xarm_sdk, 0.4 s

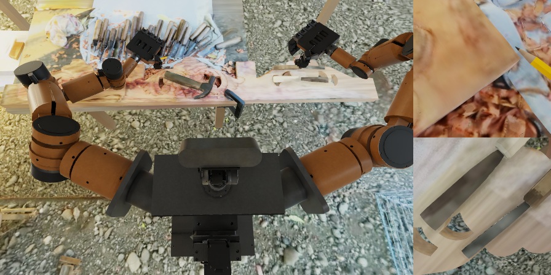R 582 -422 96, 0 0 -100, -100 -3 0, 46, tips -97 -75 148, -100 -121 154, -77 -139 149, -37 -90 43, -19 -109 35. L 661 286 -1, 8 -1 -100, 99 11 8, 10, tips -96 82 140, -83 96 139, -53 103 134, -37 90 43, -18 109 36. Camera -152 24 1037, 32 0 -95, -1 -100 -1
right.set_servo_cartesian([582.5, -422.1, 96.3, 179.8, -0.1, -88.1])
right.set_gripper_position(259)
right.move_thumb(-97.1, -75.1, 147.9)
right.move_index(-99.8, -121.1, 154.1)
right.move_middle(-76.7, -138.8, 149.4)
right.move_ring(-37.1, -90.4, 43.2)
right.move_little(-18.7, -108.9, 35.4)
left.set_servo_cartesian([660.6, 286.2, -1.3, 175.3, 1.2, 96.3])
left.set_gripper_position(58)
left.move_thumb(-96.1, 82.4, 140.4)
left.move_index(-83.0, 95.8, 138.9)
left.move_middle(-53.0, 102.7, 133.9)
left.move_ring(-36.7, 90.2, 42.6)
left.move_little(-17.8, 108.7, 35.9)

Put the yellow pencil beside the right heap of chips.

right.set_servo_cartesian([582.5, -421.9, 96.2, 179.8, -0.1, -88.1])
right.set_gripper_position(257)
right.move_thumb(-97.5, -75.7, 147.3)
right.move_index(-100.2, -121.6, 154.3)
right.move_middle(-77.0, -139.3, 149.4)
right.move_ring(-37.1, -90.4, 43.4)
right.move_little(-19.2, -109.2, 34.6)
left.set_servo_cartesian([662.6, 284.2, 3.9, 175.1, 0.8, 96.3])
left.set_gripper_position(54)
left.move_thumb(-96.7, 82.4, 140.4)
left.move_index(-83.1, 96.0, 139.0)
left.move_middle(-53.0, 102.6, 133.8)
left.move_ring(-37.2, 90.6, 42.2)
left.move_little(-18.0, 108.9, 35.7)
